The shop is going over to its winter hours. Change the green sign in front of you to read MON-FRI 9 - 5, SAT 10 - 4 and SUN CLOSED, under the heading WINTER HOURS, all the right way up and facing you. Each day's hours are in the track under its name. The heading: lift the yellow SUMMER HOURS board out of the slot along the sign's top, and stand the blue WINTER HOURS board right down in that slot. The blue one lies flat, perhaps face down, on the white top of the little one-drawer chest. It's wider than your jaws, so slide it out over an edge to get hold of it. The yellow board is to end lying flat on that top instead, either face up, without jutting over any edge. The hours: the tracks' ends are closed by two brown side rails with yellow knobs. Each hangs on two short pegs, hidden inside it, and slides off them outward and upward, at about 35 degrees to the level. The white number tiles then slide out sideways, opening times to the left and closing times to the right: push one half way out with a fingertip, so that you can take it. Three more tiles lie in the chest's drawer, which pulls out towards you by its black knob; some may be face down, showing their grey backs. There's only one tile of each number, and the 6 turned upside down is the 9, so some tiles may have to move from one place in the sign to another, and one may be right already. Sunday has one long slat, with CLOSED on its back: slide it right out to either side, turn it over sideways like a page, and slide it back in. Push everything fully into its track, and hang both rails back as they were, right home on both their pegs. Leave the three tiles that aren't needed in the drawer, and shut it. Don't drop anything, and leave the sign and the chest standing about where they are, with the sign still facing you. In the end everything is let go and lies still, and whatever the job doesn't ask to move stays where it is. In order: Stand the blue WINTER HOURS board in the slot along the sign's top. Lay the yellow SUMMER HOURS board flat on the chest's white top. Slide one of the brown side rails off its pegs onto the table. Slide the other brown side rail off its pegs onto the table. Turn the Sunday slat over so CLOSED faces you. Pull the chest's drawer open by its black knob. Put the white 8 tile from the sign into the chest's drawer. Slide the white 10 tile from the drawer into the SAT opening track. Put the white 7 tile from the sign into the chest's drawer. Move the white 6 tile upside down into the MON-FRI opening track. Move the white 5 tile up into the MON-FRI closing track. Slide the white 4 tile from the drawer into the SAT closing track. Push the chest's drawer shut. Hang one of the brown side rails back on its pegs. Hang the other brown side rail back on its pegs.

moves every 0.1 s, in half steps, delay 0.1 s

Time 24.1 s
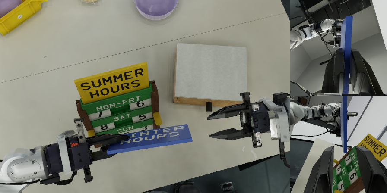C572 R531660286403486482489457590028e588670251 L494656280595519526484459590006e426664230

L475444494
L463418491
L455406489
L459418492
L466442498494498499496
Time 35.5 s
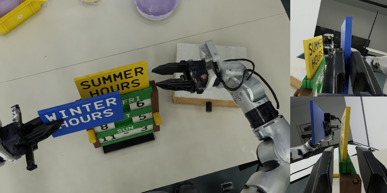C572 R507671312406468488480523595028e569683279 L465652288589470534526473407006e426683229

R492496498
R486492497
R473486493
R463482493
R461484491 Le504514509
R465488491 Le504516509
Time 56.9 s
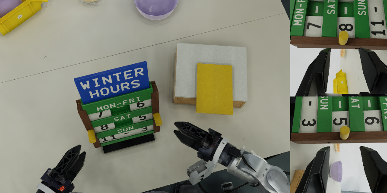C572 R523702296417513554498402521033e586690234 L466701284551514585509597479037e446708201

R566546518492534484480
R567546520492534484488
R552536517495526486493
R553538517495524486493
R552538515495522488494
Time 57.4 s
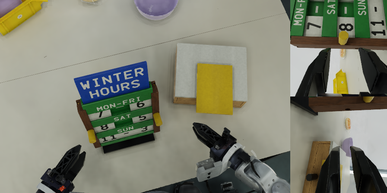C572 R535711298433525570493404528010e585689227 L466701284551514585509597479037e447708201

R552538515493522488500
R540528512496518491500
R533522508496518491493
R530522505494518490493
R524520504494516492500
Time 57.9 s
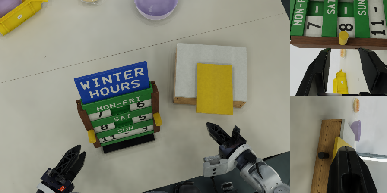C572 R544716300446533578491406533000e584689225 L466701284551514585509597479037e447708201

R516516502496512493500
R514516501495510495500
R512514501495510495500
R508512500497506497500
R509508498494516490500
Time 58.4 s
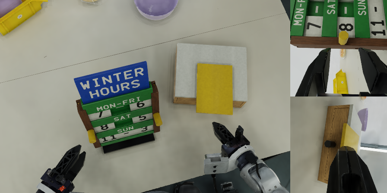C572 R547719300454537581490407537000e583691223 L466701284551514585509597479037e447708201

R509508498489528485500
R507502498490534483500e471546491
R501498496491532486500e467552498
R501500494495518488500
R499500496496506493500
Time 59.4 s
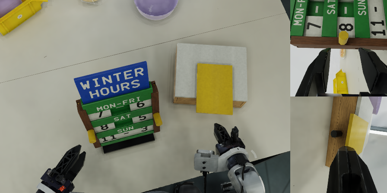C572 R548719299475547585488412546000e578698223 L466701284551514585509597479037e447708201

hold
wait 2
R501504506
R501510513
R503520521500502498500
R505526524
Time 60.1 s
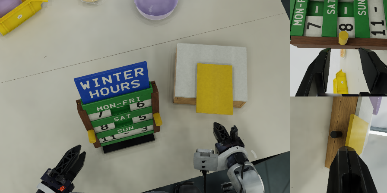C572 R548720301475547585488412545000e578699224 L466701284551514585509597479037e447708201

R505520522
R505512520
R505506522
R504506526
R505504530e494514523
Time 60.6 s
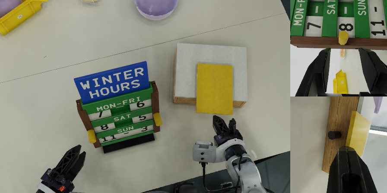C572 R548722306477546585487411545000e578702229 L466701284551514585509597479037e447708201

R507502532e493514527
R510500533
R510498533
R509498531
R509498531
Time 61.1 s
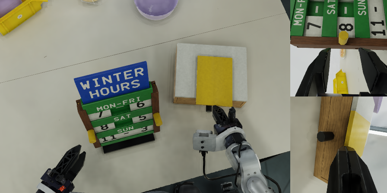C572 R548721313476547585487412545000e577704235 L466701284551514585509597479037e447708201

R509500529
R508500527
R509500523
R507500520
R507500514
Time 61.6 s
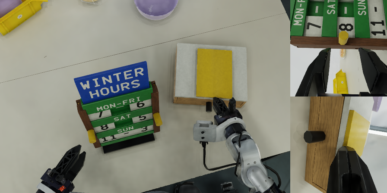C572 R549721318476547585487412545000e577704240 L466701284551514585509597479037e447708201

R506500510
R505494497
R505488489
R495472470501496502514
R489458462505492505507
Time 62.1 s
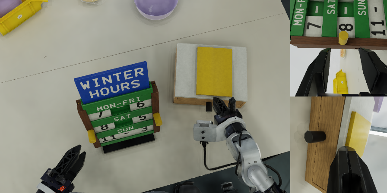C572 R549721316476548584486412546002e578703238 L466701284551514585509597479037e447708201

R468450461509480513512
R453452464512470517508
R443454465516462520517
R441454465515460522512
R439454465515458522515
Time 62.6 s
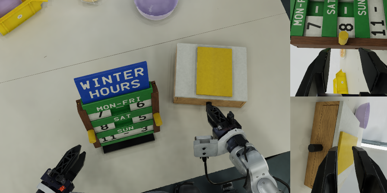C572 R541713308455539580487408537024e580699232 L466701284551514585509597479037e447708201

R439454465515458524509
R441456463513460524510
R447462464511462521506
R465472475506474516500
R472476479505480514500
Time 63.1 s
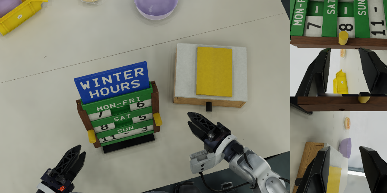C572 R528706301428525565490404525038e582697232 L466701284551514585509597479037e447708201

R475476484507482514500
R475476484507482514500
R479482487503484511500
R486488490500490508500
R489490493500492508500
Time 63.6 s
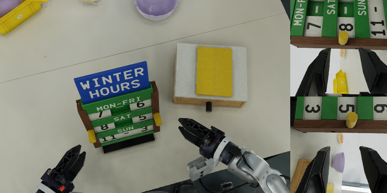C572 R523703298420517557493402520038e582697233 L466701284551514585509597479037e447708201

R489490493500492508500
R489488493502490509500
R489488493502492509500e494510507
R489488495502492509500e495512505
R491490496500494508500
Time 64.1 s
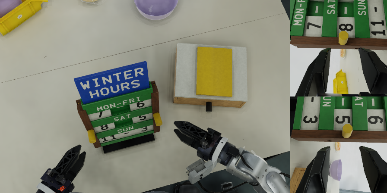C572 R520701296415512552496402517038e582697234 L466701284551514585509597479037e447708201

R496496499499496506500
hold
R501496502
R501494502
R501494502
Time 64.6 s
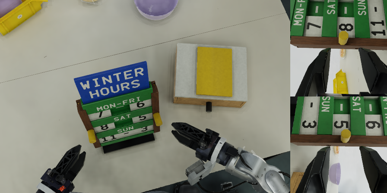C572 R520701296414512550496402517038e582698235 L466701284551514585509597479037e447708201

R501496502
R503496503
R501498502
hold
hold
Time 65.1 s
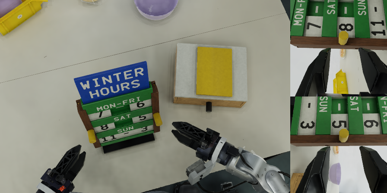C572 R520701296414511550498402518038e581698235 L466701284551514585509597479037e446709201

hold
R493500504 L504502507
R484502508 L509502514500502502500
R468508515 L518506529501504504500
R455514516498498500500 L525510539502504507500
R455516516 L524514539501502506500
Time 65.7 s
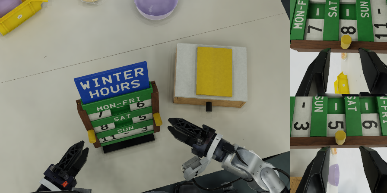C572 R515700299414508550500401516038e580701238 L469700288553512584508598481037e446710205

R462518513 L521516534
R472518512495500495493 L514514526497500503495
R477514509497500495493 L513510524498500501495
R486512505499500496495 L506508516
R493510502 L502506509
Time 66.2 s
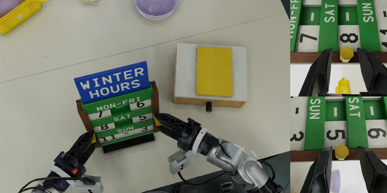C572 R509701301414509550501402518032e576705244 L472702293554513583507598480033e446713210

R496508499499500498467 L499504504500498502468
R496504499500500498468 L500502502500498502468
R497502497500498498482 L500502502500500502482
R497502497500498498486 L500502502500500502487
R499502498500498498486 L500502502500500502487
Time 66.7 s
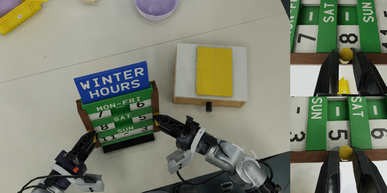C572 R509702302414509550500402519015e576705244 L472702293553514583507598480015e446713211

R499502498500498498486 L500502502500500502487
R502498500 L496498501
R508494502 L492494500
R517488506 L480488499
R526480510 L469480499
R535474517 L461474499
R539472518 L457470498
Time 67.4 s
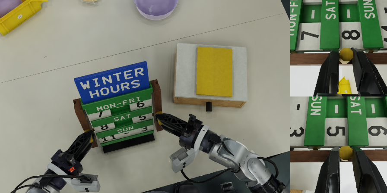C572 R512700303413511548497402518015e578702245 L469701293554516583504598479015e443711212

R548476507495498505490 L458474502496494493490
R555480495488494507490 L461478507493492488490
R562492474479486509490 L467494519482488481490
R563498460474480512490 L471508526475484477490
R547496466481484512490 L481510520480488483490
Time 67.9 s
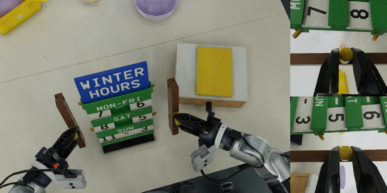C572 R523701299410516540496405531014e583695242 L461699296549521585513594469015e440708213

R547494466480484514490 L483516520478488482490
R553500459476482515490 L482518524474488479490
R547500468481486512490 L485512521478488482490
R544498470479486511490 L485516521476488482490
R543504467473484510490 L482520524472486479490
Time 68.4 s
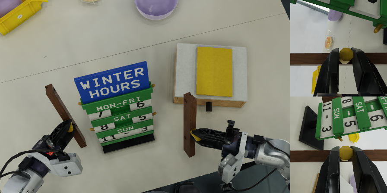C572 R532704291405516525497411545014e586688240 L458704300545531584527585454015e439708218

R538512470466484506490 L480522532467484475490
R528512478464488504490 L475528533463480475490
R508516492462494497490 L475530533463480475490
R498516501460498494490 L474530531463480475490
R477520517460504488490 L474530531463480475490
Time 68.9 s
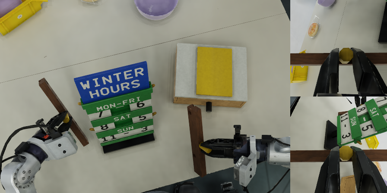C572 R536709286403524508487427567014e588681245 L454710307541545579547564439015e437707226

R465520524461506484490 L476530531463482475490
R458524529460510480490 L476530531463482475490
R458526529460512480490 L476530531463480475490
R462526528460516478490 L476530531463480475490
R465528526460520478490 L478530532463480475490
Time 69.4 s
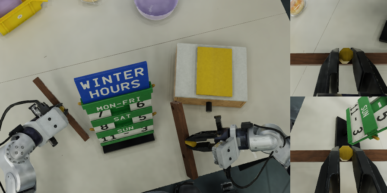C572 R527713290408539503481450585014e587678253 L449717313540559570565536433015e437703237

R470528522461524476490 L478530532463480475490
R472528520462526476490 L478530532463482473490
R475526517466530477490 L478528530465482475490
R477524519468534478490 L479528528467484475490
R480526516468534478490 L485534519477488484490
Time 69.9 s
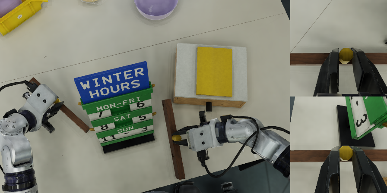C572 R520719292417556505490476597014e584678259 L445724320543570558577505437015e438698247

R480526516471534476490 L490538514486492488490
R485528513471532476490 L498532510497496495490
R485528511473530477490 L500520510
R494532509479522485490 L500508510
R499532506488516491490 L501506506
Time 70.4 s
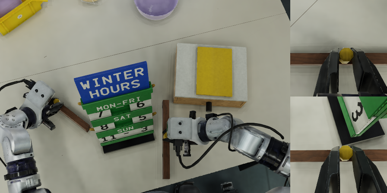C572 R515723293429570508506496600014e581681266 L444731321544571555580498439015e440697251

R504528509495510495490 L501506504
R501514513500508498490 L503506503
R503512513 L503506503
R503510515504504499490 L503504503
R501512515 L503506503
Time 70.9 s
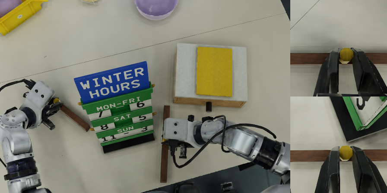C572 R515728292431572507510500600014e579684267 L444731321544571555579498439015e440697252

R499506514 L503504503
R499504514 L503506503
R501508513 L503506503
R503508511 L503506503
R504506509 L503506503
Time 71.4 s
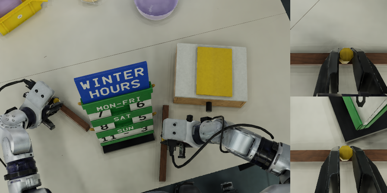C572 R515730293430571508509498600014e579685267 L444731321544571555579498439015e440697252

R506504508 L503504503
R506504508 L503504503
R506504508 L501504502
R506504508 L501506502
R506504508 L503506503
R505502505 L504506501
R503502505 L504504501
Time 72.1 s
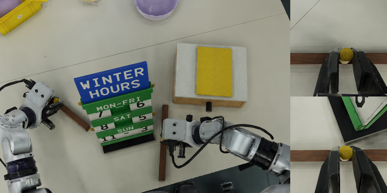C572 R514730293430571508509498600014e579685267 L444731321544571555579498439015e440697252

R503502503 L503504503
L502506500
L502506500
L502504500
R501500502500500500524 L502504500499500498525
R501500502500500500524 L502504500499500498525
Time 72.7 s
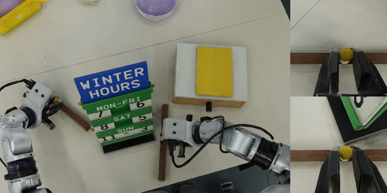C572 R515731294431572509511498599018e579686267 L444732321544571555580498440019e441697252

R498496500501500502518 L502502500500500500519
R493492496 L497496503
R492492498 L497494503
R494492501 L498496501
R496494501 L498496501
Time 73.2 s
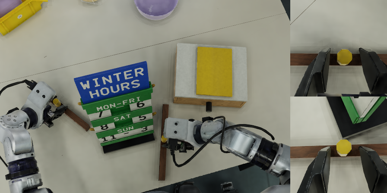C572 R516731294431572509512498599036e579685266 L444733321544571555580497440038e441697252

R500486502 L496486499
R504478501 L495476497
R513460499502498500500 L494458490
R515448497 L495444486504504501500
R511452498514494501494 L503442488517510506500
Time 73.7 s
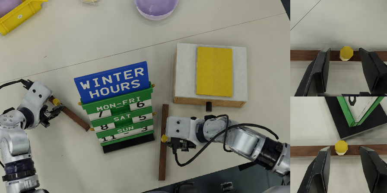C572 R518725295431572511511495599036e581682265 L442728320542572555580499440038e439697250

R502460499524490502494 L513448491529516509500
R498468501536484503490 L520452495538520513507
R498468508543482502493 L519448498543520517507
R498472510545482503490 L519450496545520517508
R498474510545482503493 L521454491545520519505
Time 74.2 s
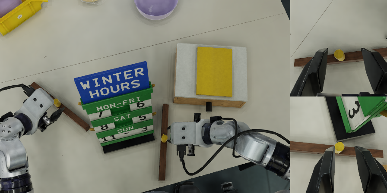C572 R519718295429567519500474596023e584676262 L445721317543563565571521433046e437700242

R496480509545482503490 L520460484545522519505
R498484508545482501493 L522464479545522519500
R498492508545482501493 L524474471545520519500
R498496508545482501500 L525480465545520519500
R498502508545482503495 L526486461545520519505e501514436
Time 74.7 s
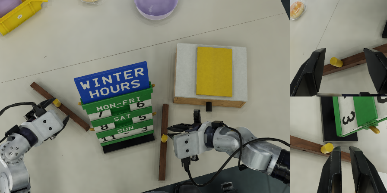C572 R518716296424559529489444582010e585674258 L450718311546550574556549433050e437705231

R500508508543484500500 L527490457545520519505e503510437
R501514506543484500500 L528494453545522519506
R501514504543484500500 L530496452545522519500
R503516503541482500495 L526496453544520521500
R501514502541482500495 L524500452542520521500
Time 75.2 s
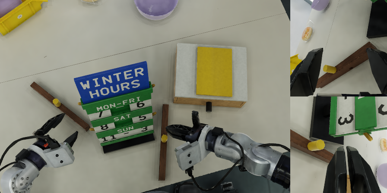C572 R518717299420546537481421558000e586677256 L456719301551534579537574444058e438708218

R501514502541482500500 L524500452542520521500
R502514500539484499500 L522502454538518520500
R504512499525490498500 L514502466528512513500
R502512499521492499500 L511502472522510511500
R502510499518492500500 L510504474520510509500
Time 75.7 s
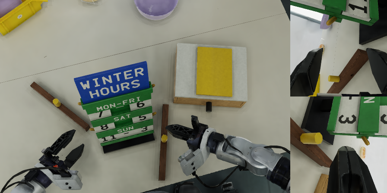C572 R517717300415536539476409533000e586680255 L460719293558521579521590462058e441709212

R502512499518492500500 L509506471518510509500
R503510497516492500500 L508506475517508508500
R503510497508496500500 L502504484509504504500
R503510497506496499500 L501504486507502504500
R502508499508498500500 L502504484507502504500
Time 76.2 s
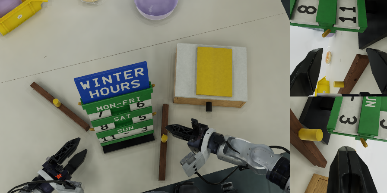C572 R517718300413531539475405520000e586682255 L463720289562515577513595471058e443710211

R502508499510496500500 L505504481511504505500
R502508499512496501500 L505504481511504505500
R502510499506496499500 L502504484507504504500
R501508496 L498504489
R501508496 L498504493
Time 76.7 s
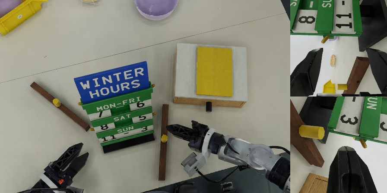C572 R517718301412528538474404512000e585683255 L464720287564513576508597477058e444711211

R501506496 L497502495
R500506498 L497502497
R500506498 L497500497
R500504498 L497500497
hold
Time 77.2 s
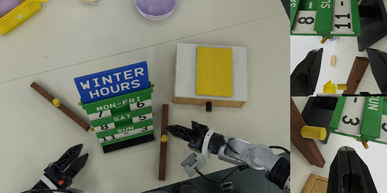C572 R517719300412528538475404512000e585683255 L464720287564513576508597477058e444711211

hold
hold
hold
hold
hold
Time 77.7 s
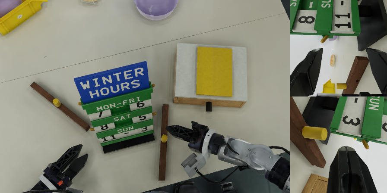C572 R517719300412528538475404513000e585684255 L464720286563512576509597477058e444711210

hold
R491504502
R482506506
R469510511
R464516514500500500500
R466514506
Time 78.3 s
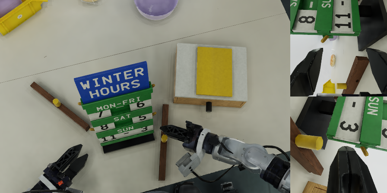C572 R512719301411526537477404513000e583688256 L464720286563512576509597477058e444711210

R471512499
R473506493
R465498491
R465498491
R467498492
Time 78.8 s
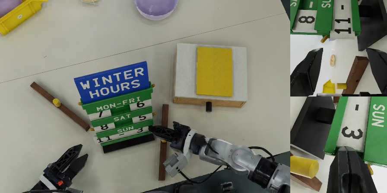C572 R505721300411527537476404513000e580694257 L464720286563512576509597477058e444711210

R481500495
R490500498
R502498499
R509494496
R519492496
